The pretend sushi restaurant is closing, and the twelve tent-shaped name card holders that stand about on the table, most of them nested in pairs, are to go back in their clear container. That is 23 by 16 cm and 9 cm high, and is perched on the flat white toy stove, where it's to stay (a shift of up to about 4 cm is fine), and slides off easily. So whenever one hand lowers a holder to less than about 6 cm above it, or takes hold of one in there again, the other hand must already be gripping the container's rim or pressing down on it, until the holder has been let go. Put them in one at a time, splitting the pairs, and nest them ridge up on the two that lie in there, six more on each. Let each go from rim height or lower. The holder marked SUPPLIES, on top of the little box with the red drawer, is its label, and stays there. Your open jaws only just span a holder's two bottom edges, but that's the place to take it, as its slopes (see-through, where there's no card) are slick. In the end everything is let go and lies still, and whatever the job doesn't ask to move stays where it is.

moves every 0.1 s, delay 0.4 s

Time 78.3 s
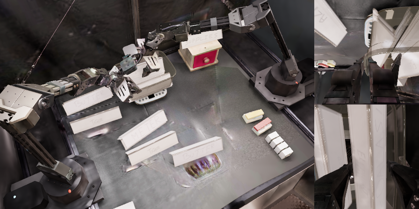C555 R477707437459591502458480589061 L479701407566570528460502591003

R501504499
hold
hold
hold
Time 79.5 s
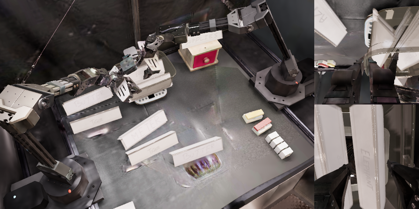C555 R478710437461592501458481589063 L479701407566570528460502591003

R503488500
R506476500
R513455500
R517436499
R531436497499500502500
R544446496498501501500
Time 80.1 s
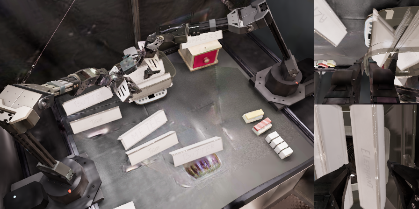C555 R479710437463593501458482589063 L479701407566570528460502591003

R543467486
R536483477498501501500
R530494467497500501500
R519495473
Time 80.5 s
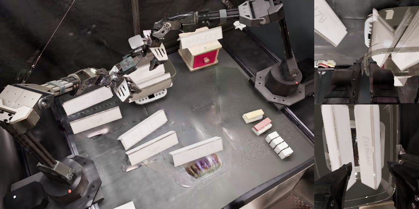C555 R487695437463593501458483589063 L479701407566570528460502591003

R516497471
R517499468499500500500
R519500462498500500500
R513499470
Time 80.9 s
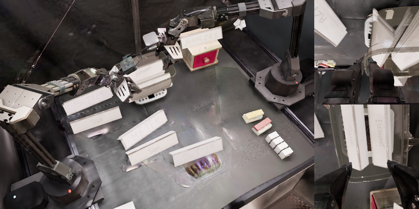C555 R500690429463593499460486590063 L479701407566570528460502591003

R513500471
R514502468499500500500
R516503461498499500500
R512501469
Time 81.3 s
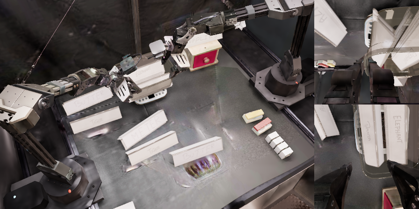C555 R506691419465593497461488591063 L479701407566570528460502591003

R512501470499499501500
R513502468498500501500
R515504461498499500500
R511502470
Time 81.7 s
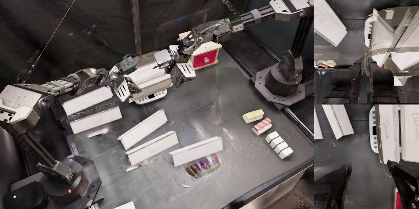C555 R511693408465594495462490592063 L479701407566570528460502591003

R511502470499499500500
R512503469
R515505461498499500500
R512503469
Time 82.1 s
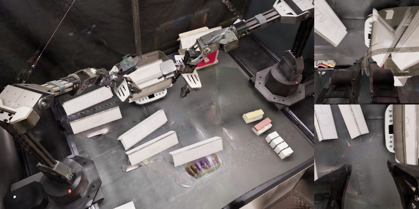C555 R515695399466594494463493593063 L479701407566570528460502591003

R512505470499498500500
R513507469499500500500
R516508461499499500500
R513507469
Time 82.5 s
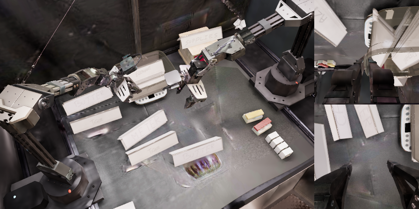C555 R519697389467594492464495593063 L479701407566570528460502591003

R512511470500498499500
R512513469499500498500
R515514462
R511511471
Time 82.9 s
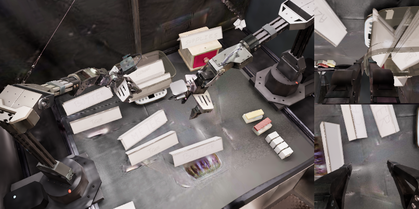C555 R523698378466594490465498594063 L479701407566570528460502591003

R509511472
R507513474499499501500
R507513473
R507512475
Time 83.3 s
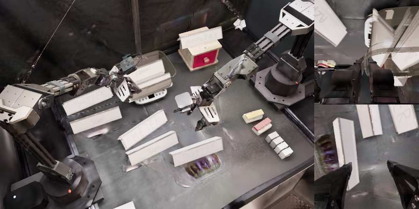C555 R529703366469594489466500594063 L479701407566570528460502591003

R506511481
R504510486
R501509490
R501509492
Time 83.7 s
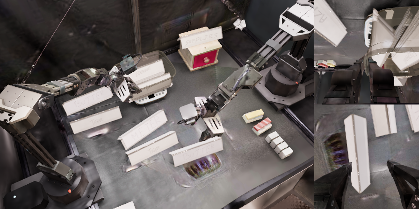C555 R531706360468594488467501594063 L479701407566570528460502591003

R501509493
R502509493
R503510493
R503509494
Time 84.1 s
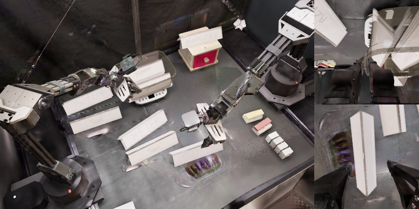C555 R533709356468594488467501594063 L479701407566570528460502591003

R503507495
R503505497
R502504498
R502504499
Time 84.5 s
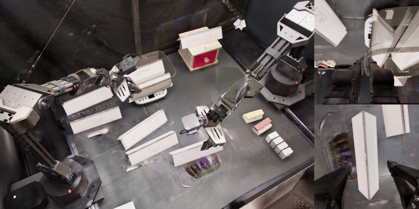C555 R533712354467594487467501594063 L479701407566570528460502591003

R502504499
R503503498
R502501498
hold
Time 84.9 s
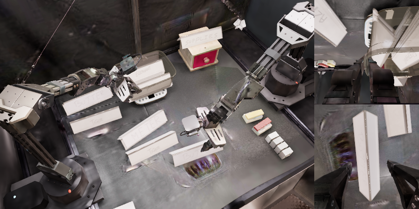C555 R533712354467594487467501594063 L479701407566570528460502591003

hold
hold
hold
R499510500500500499500
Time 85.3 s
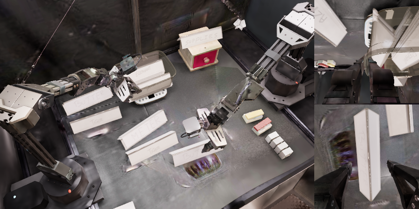C555 R533713354468594488465500594063 L479701407566570528460502591003

R499519500
R499525501
R499523502
R499520502
R498517502
R499514503
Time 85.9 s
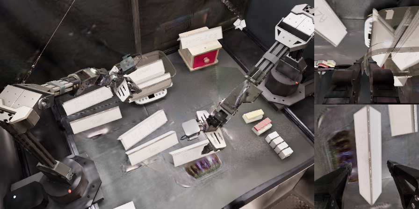C555 R533718353469594488465500594063 L479701407566570528460502591003

R499508503
R499507503
R498506502
R498508502
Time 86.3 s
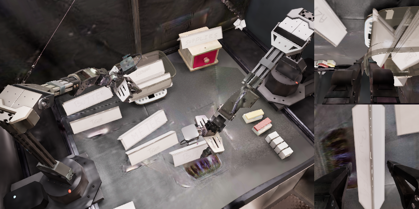C555 R533724353469594488464500593063 L479701407566570528460502591003

R498509502
R498508503
R499505503
R500503503
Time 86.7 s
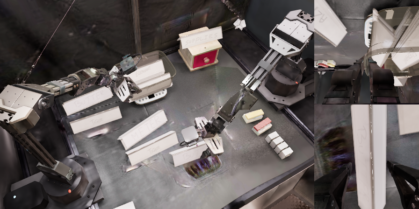C555 R533727353469594488464500593063 L479701407566570528460502591003

R499501502
R499501502
R499501503
R499501502
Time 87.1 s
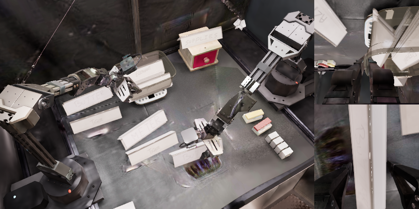C555 R533729353468594488464500593063 L479701407566570528460502591003

R499501503
R500501502
R500501502
R500501502500501500460
R500501502500501500460
R500501502500501500460
R500501502500501499460
R500501502500500499460
R500494501
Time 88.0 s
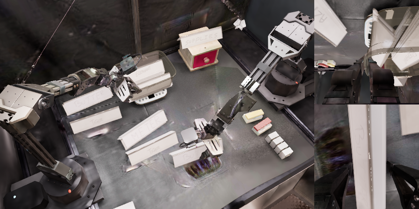C555 R533729353468594488465501594061 L479701407566570528460502591003

R500488502
R500472501
R498456499
R493438501498500503490
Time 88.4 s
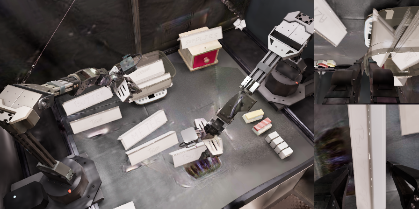C555 R533729353468594487465501594061 L479701407566570528460502591003

R490427503497500504490
R485428516497500503490
R482433527497500503490
R480447534496500502490
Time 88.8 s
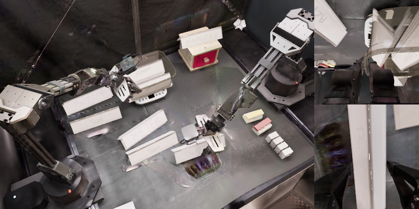C555 R535723355472595490466500594061 L479701407566570528460502591003

R480459534496500502490
R481468533495499502490
R486475519496499503490
R486478519496499503490
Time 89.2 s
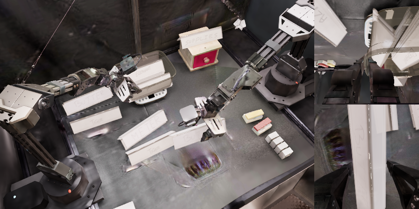C555 R531702365472595489465501594061 L479701407566570528460502591003

R486481524496498502490
R483482533496499502490
R485483525496500502490
R486484523496500502490
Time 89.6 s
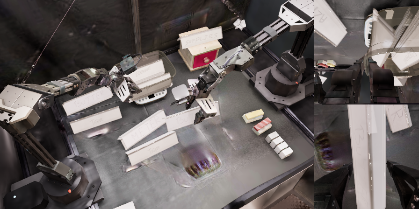C555 R526698375472595486464503593061 L479701407566570528460502591003

R486484524496498502490
R482483532496498502490
R484484524496500503490
R484485524497500503490
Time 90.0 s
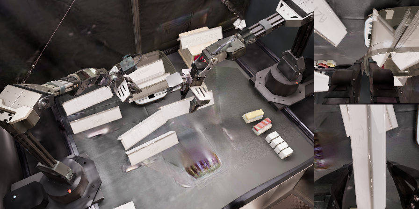C555 R522697385474595484464506593061 L479701407566570528460502591003

R484485524496498502490
R481486532496498501490
R485490525497500501490
R485491524497499501490
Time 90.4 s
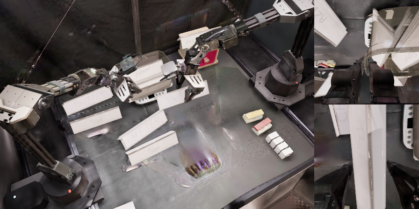C555 R518695395474595480463509593061 L479701407566570528460502591003

R484490524497497501490
R481490532496498501490
R485490524497500501490
R484490524497499502490
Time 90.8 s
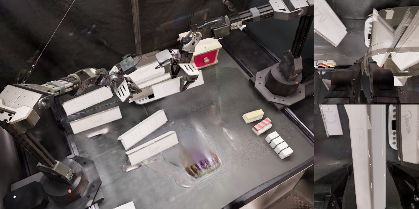C555 R514693406475594477462512592061 L479701407566570528460502591003

R482490524497497502490
R479489532497498501490
R484489524
R482489523
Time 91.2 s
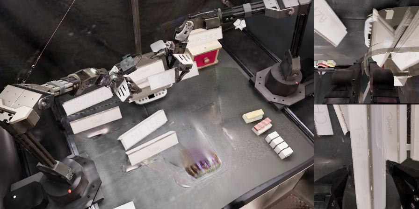C555 R510693416477594474461515591061 L479701407566570528460502591003

R478489523498498502490
R474488529497498502490
R481488522497499502490
R474488509498499503490
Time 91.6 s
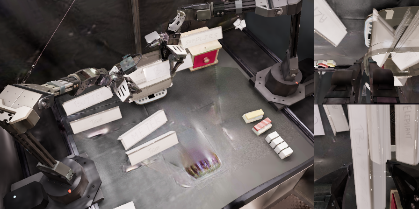C555 R505692426478593472461517590061 L479701407566570528460502591003

R464487496499498503490
R463487490499498503490
R471497480500498502490
R476507472500498503490
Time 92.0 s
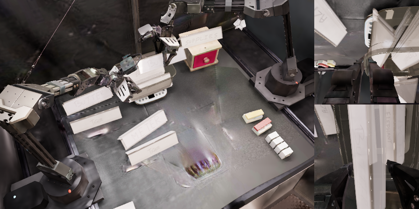C555 R499692435479593470460520590061 L479701407566570528460502591003

R479512467500497503490
R485514471500497503490
R492513480500498503490
R497513486500499503490
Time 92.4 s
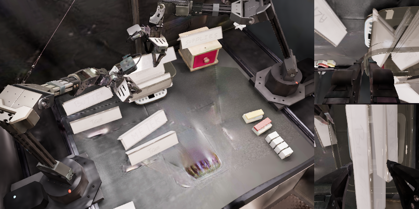C555 R489693433479593470461520590061 L479701407566570528460502591003

R500512489
R500508489
R499503489499498502490
R499500489499498502490
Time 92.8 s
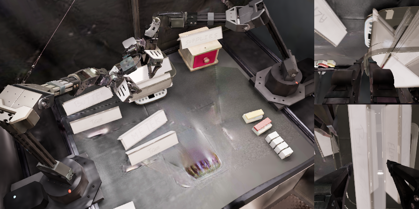C555 R485702426478593470460519589061 L479701407566570528460502591003

R499500490499498502490
R499501489499498502490
R499500491499498502490
R499501491
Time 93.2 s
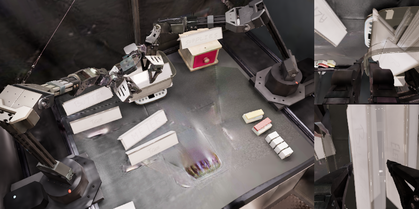C555 R486707425478593470460519590061 L479701407566570528460502591003

R499499492
R499497493
R499495494
R499495495
